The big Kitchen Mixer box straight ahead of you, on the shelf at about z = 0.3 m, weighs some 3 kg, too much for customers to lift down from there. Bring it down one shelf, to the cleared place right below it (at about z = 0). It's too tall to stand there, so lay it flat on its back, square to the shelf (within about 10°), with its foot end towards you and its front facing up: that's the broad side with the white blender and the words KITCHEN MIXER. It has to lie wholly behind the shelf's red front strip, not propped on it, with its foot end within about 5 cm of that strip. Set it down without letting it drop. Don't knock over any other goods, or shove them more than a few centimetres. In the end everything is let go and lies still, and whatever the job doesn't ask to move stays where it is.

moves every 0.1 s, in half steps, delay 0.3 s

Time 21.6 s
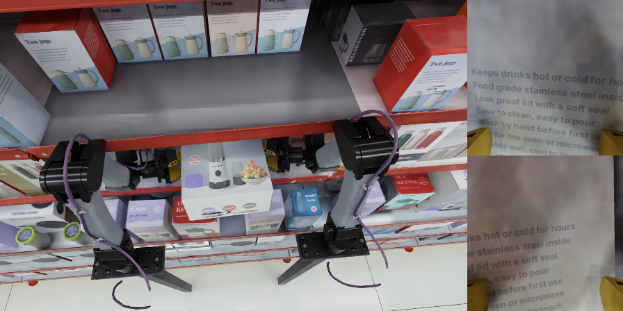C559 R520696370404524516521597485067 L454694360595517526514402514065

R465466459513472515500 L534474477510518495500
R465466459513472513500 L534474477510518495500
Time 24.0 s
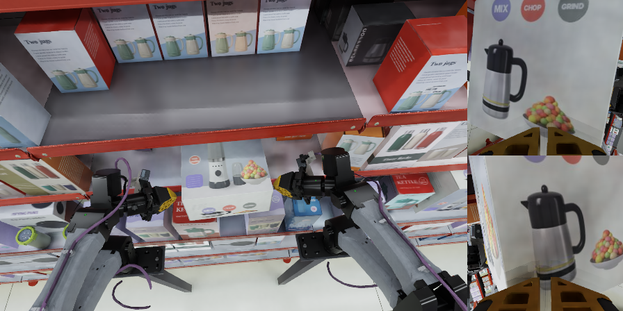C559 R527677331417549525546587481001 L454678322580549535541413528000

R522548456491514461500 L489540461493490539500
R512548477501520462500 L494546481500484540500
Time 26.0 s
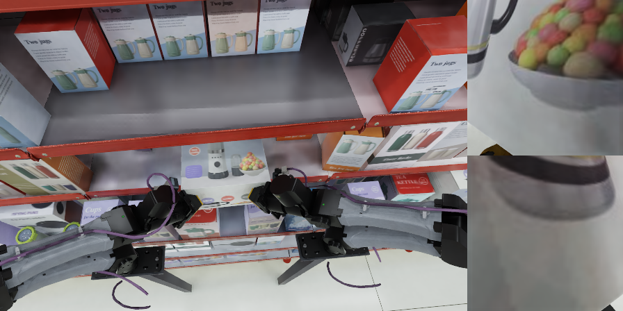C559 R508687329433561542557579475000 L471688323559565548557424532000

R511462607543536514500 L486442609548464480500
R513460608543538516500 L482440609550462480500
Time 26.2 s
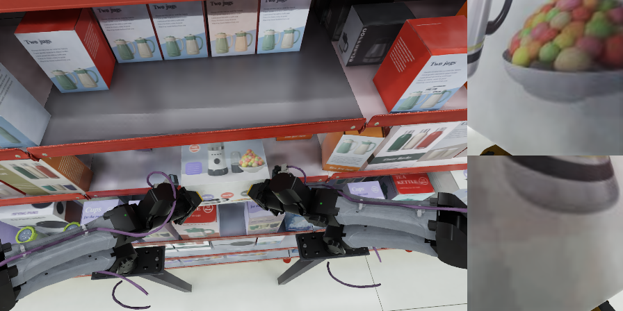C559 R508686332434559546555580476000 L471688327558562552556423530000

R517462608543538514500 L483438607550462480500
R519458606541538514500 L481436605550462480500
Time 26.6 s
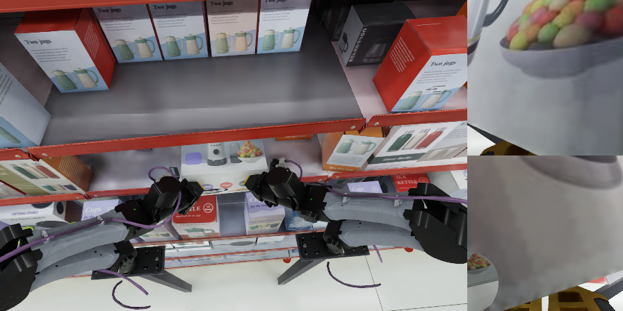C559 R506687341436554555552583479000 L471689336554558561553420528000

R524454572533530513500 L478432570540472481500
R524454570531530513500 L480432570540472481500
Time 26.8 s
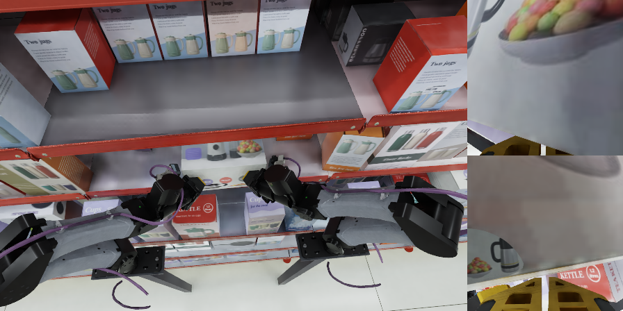C559 R506688345437551559550584480000 L472690340552556565552419527000

R526454571529530513500 L478432568538472481500
R526456567529528511500 L478432564538472481500
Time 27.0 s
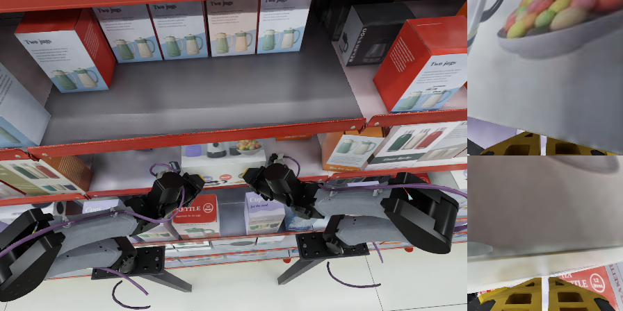C559 R505688348438549562549585482000 L472690343551553568551418526000

R526458565527528510500 L476434562536472481500
R526458565527528510500 L474434562536472483500
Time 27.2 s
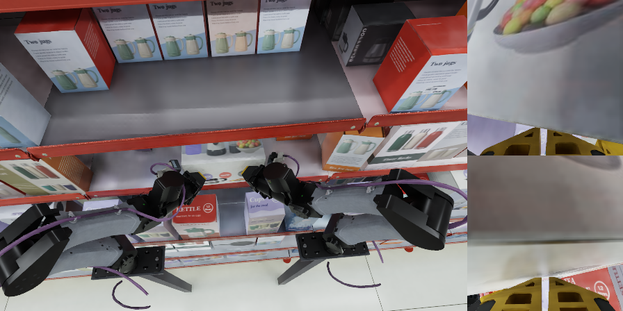C559 R505688350439546564547586483000 L472690345550551570550417525000

R525454562527528510500 L477434560534474483500
R525454560527526510500 L477434558534474483500
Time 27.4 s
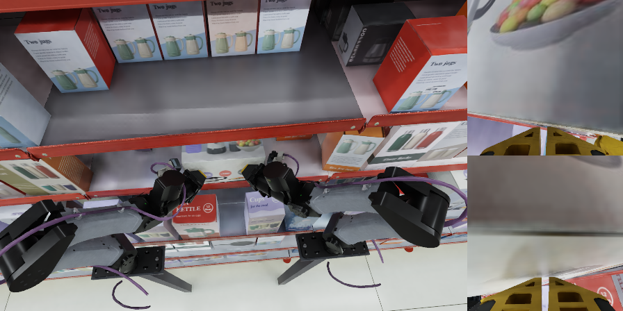C559 R505688352440545566547587483000 L472690347549549572549416524000

R525454562527528510500 L477434558534474483500
R525454556525526508500 L475434554532474483500
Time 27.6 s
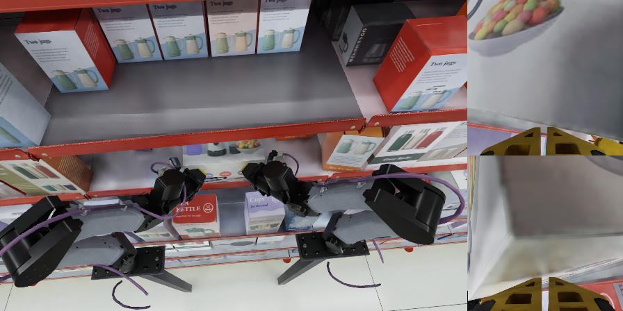C559 R505688353441544567546587484000 L472690349548548573548416523000

R527454553523524508500 L476434550531476485500
R528454549523524508500 L476434546529478485500
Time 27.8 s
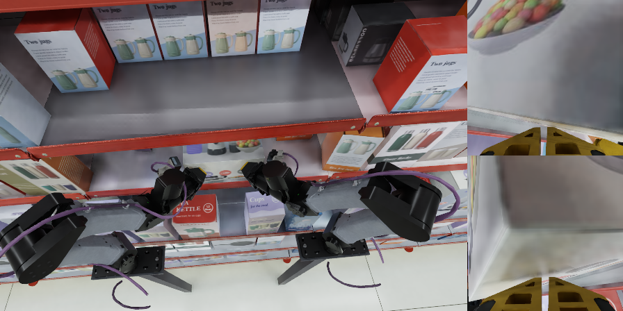C559 R505688354441543569545588484000 L472690350548547574548415523000

R528454547521524508500 L476432544529478485500
R526454546521522508500 L476434544529478485500
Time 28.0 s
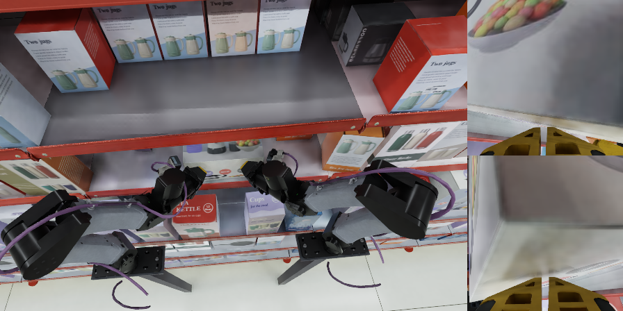C559 R505688355441542569545588485000 L472690351548546575547415522000

R526454546521522508500 L476434542529478485500
R526454544521522508500 L476434542527478484500
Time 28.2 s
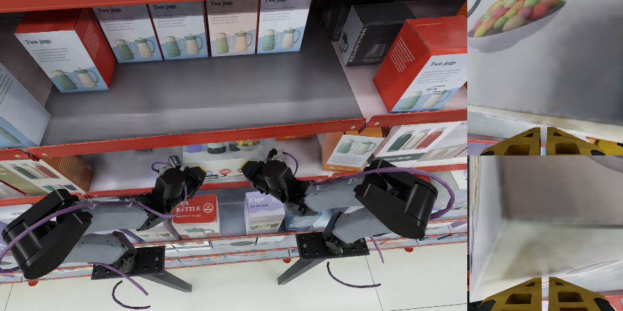C559 R505688355442542570545588485000 L472690351548546575547415522000

R526454544521522508500 L474434542527478484500
R525464516514514503500 L481442514521484488500
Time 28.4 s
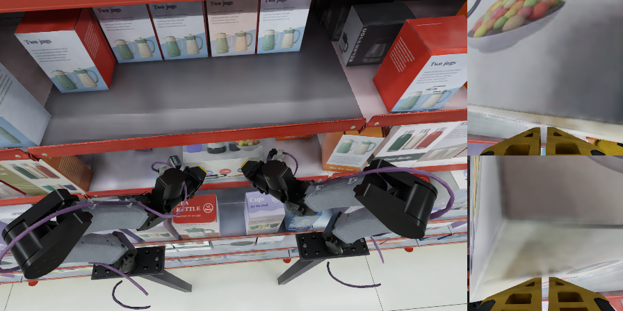C559 R505688355442541570545588485000 L472690351548546575547415522000

R525472486508508499500 L487452485513492489500
R523480464502502496500 L489458463507498493500
R531496443495496492530 L485478440496504498530
R544530430484492480530 L472512425483506507530
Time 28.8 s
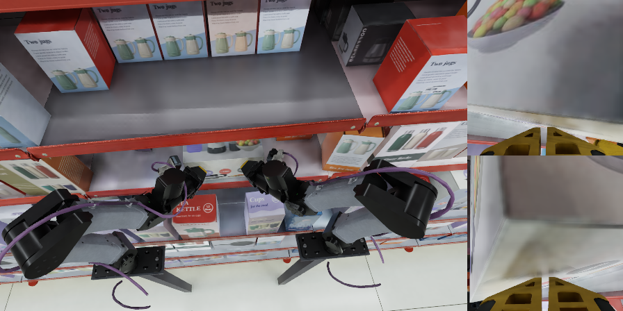C559 R505687356442541570544588485000 L472689351547545576547414521000

R562544437480494474540 L456528430479504512540
R569544444479496470531 L447530437477502514531
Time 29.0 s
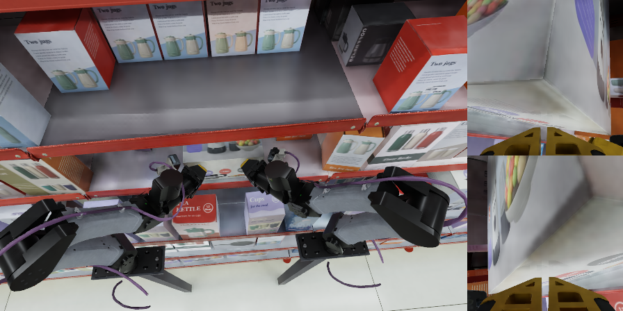C559 R504682353439537570541590489004 L473683348551540576544412517005

R567536450478494472540 L447520445479502512540
R561528449480492474540 L453510446479506510539
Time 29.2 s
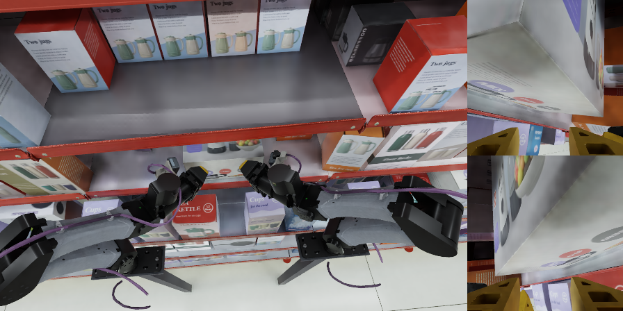C559 R505680348437538567542590488033 L473681343553542573545413517034

R553506450482490480525 L460486448484506505524
R546482452485488487509 L466462451488508499508
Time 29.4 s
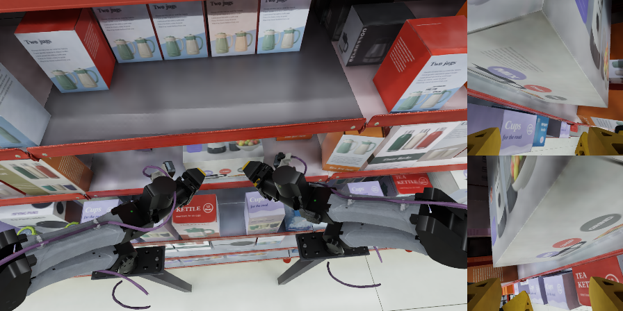C559 R509679345437542565545588486060 L469681339553547571548415520061

R533484465489492491500 L479462468492504495500
R524502478491496491500 L485478483494500495500
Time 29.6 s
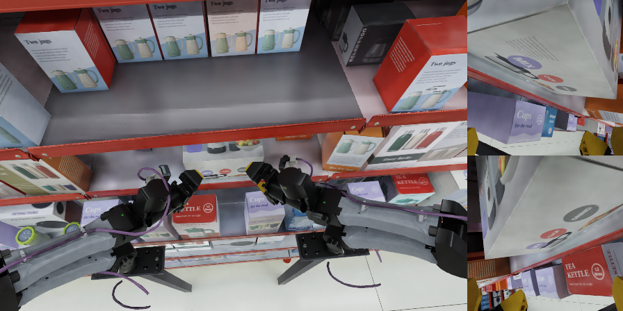C559 R513680341437547562548586483088 L466682334553551567551417523088

R517522487493498487500 L493500493
R513522493495500490500 L494502499
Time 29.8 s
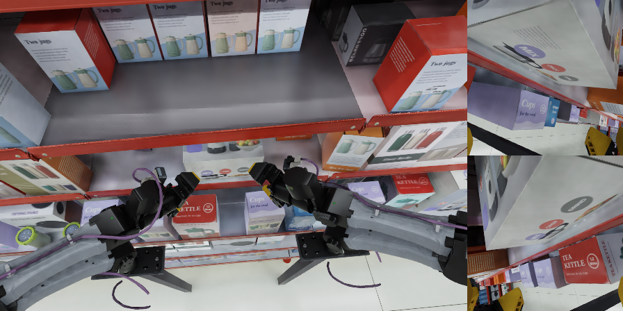C559 R515676338435548559548586483092 L464678331556552565551417523092

R510512497499500494500 L498492504503496494500
R508508499 L499486506503496492500
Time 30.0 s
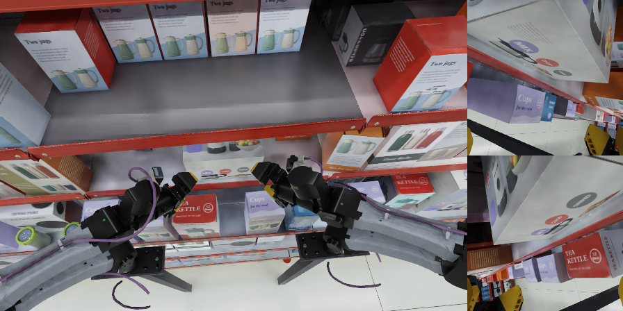C559 R516674337435548559548586483092 L464676329557552564551417523092

R506506499 L499486508505496492500
R506506499 L499484508505496492500
